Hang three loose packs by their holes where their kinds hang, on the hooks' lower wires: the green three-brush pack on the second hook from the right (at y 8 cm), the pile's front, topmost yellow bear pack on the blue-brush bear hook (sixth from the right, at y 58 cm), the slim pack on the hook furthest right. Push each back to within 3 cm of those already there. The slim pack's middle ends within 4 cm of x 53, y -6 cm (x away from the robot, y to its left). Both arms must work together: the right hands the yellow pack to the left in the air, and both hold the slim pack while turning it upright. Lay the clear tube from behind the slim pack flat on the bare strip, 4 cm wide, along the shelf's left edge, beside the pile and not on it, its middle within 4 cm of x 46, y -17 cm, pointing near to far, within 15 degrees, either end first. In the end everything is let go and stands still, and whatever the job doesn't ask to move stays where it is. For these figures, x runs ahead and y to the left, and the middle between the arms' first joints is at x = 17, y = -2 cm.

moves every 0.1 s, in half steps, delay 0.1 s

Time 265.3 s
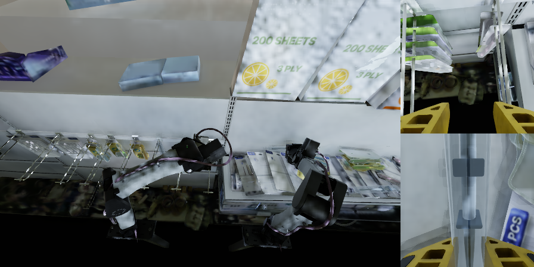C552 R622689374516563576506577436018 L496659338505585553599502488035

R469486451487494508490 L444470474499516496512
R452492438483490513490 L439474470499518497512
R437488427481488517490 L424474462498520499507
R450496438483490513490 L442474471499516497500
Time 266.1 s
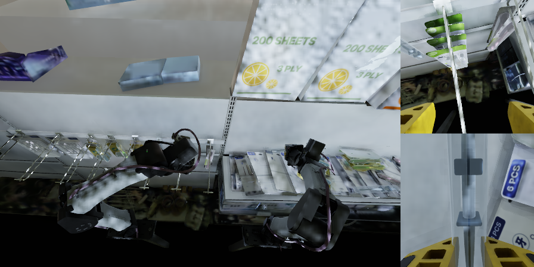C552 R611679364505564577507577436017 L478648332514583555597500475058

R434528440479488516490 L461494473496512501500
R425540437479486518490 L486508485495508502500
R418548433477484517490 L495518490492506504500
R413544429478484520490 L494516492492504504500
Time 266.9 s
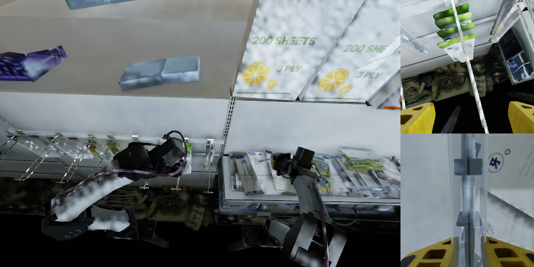C552 R591682353488567573510574434017 L472647329516584552595500470059

R460544456480496514490 L499496497
R459546456481496512490 L498496499
R465538460483498511490 L498496499
R476534466487500508490
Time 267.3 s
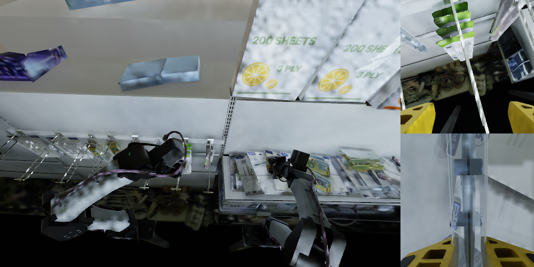C552 R585685350481569570510572432017 L472647328516584552595500469059

R482534472487502506490
R485538476487502506490
R488536479488502504490
R493536478488504504490
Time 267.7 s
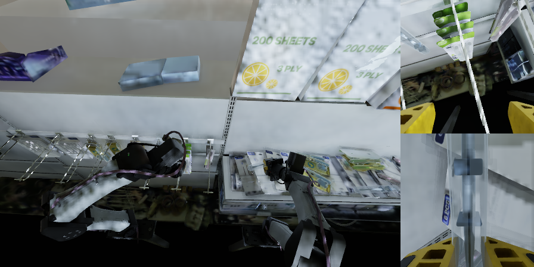C552 R582687348479569569509572431017 L472647328517584552595500469059

R493534478488504504490
R495530479489504502490
R497526480487504502490
R498524480487504502490
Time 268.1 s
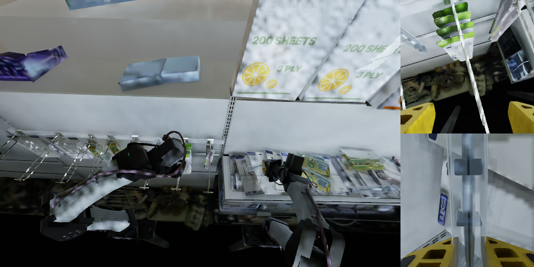C552 R581689348479569570509572431017 L472647328517584552595500469059

R501524479487504502490
R501524479487504502490
R502524477487504502490
R501524479487504502490
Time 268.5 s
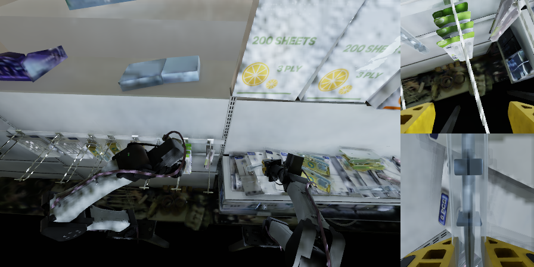C552 R581690348479568570509572432017 L472647328517584552595500469059

R500520481489504502490
R499514485491502501490
R498512487491502501490
R498512487493502502490
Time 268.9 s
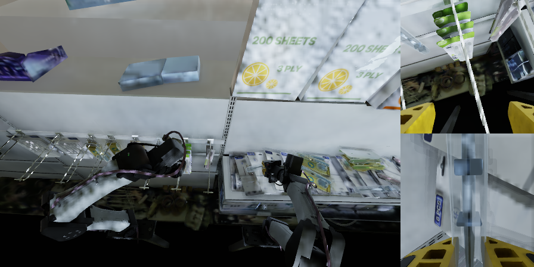C552 R581691347480570568508571430017 L472647328517584552595500469059

R497510490493500502490
R496510492
R496508492
R498506495
R499506496
R497506497
R497504497
R497504497
R499504497
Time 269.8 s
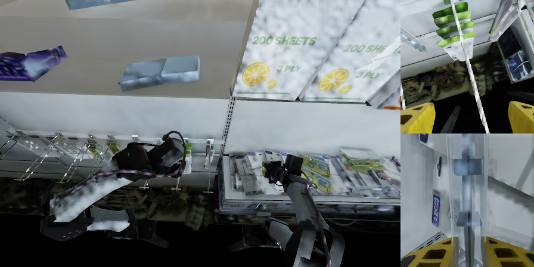C552 R581691347480571567508570429017 L472647328517584552595500469059

R499504497
R499504497
hold
hold
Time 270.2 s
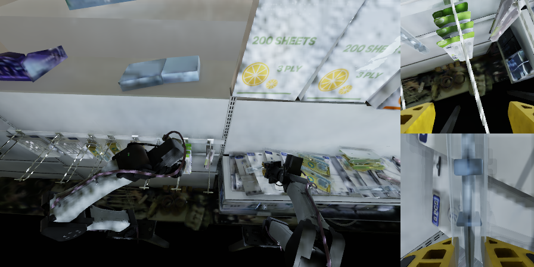C552 R581692346480571567508569428017 L472647328517584552595500469059

hold
hold
hold
hold
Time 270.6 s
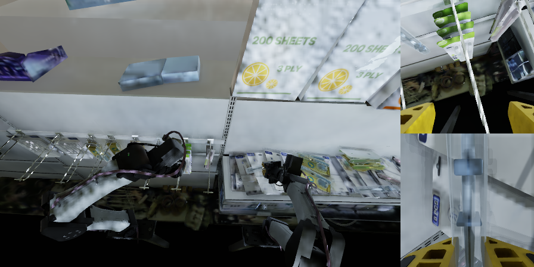C552 R581692346480572567508569428017 L472647328517584552595500469059

hold
hold
R497496501
R499494504
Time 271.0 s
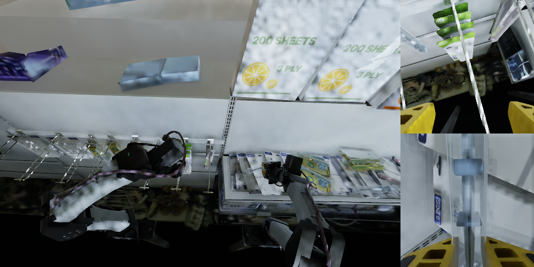C552 R581693346480573566508568427017 L472647328517584552595500469059

R501494504
R501494504
R502492501495496496514
R502490494486492493500
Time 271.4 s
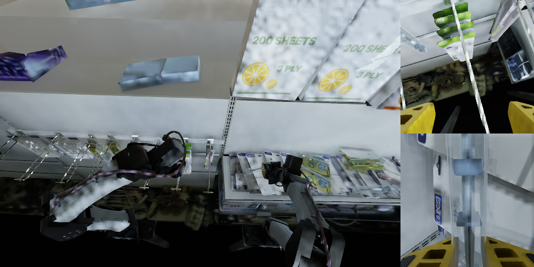C552 R581693345480573565508568427017 L472647328517584552595500469059

R503490491479488488521
R511478500481486481510
R512476508482486472511
R513482511477488469507
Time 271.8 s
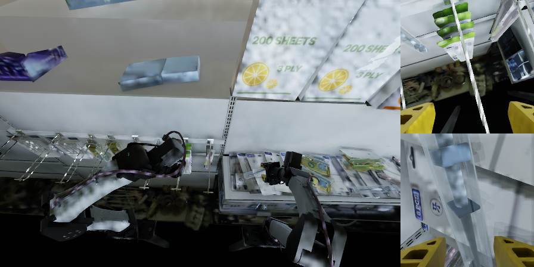C552 R579694342476583551510554417040 L472647328517584552595500469059

R515490512470490464508
R517494512467494461505
R521496514467496461505
R522498514467498461500
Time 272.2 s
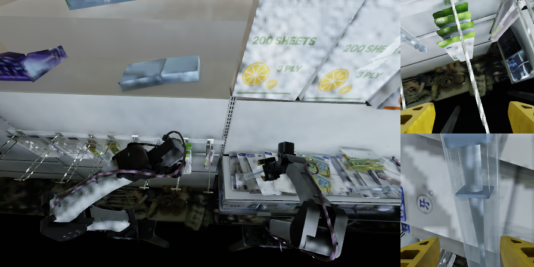C552 R577693342481593531522535409049 L472647328517584552595500469059

R525500513468498463500
R525500513470498466500
R525502513469498468500
R523500512469496468500
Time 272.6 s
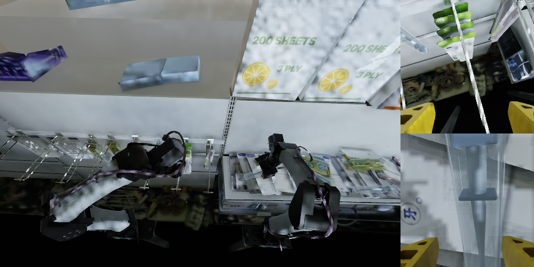C552 R577695342492599511528512405051 L472647328517584552595500469059

R523498512482496474500
R522494510493498478500
R522490510502500484500
R520488516507498486500
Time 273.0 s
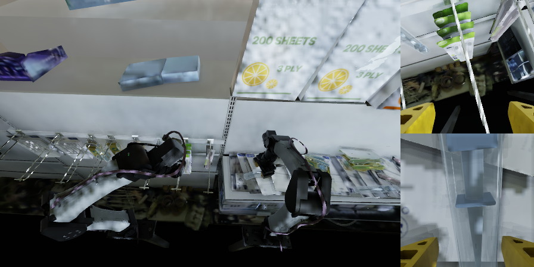C552 R578696342498600496530497405051 L472647328517584552595500469059

R518488521509498486500
R517488523511498487500
R513490524510498489500
R510492519509498493500
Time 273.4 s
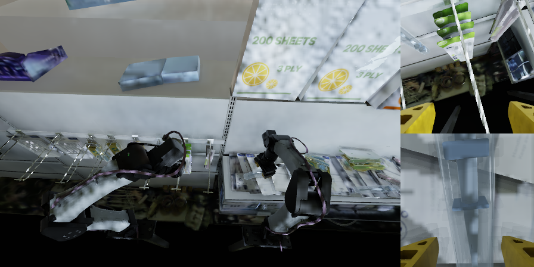C552 R579696342502600496530496405051 L472647328517584552595500469059

R505496515508498496500
R503498510
R500498506
hold
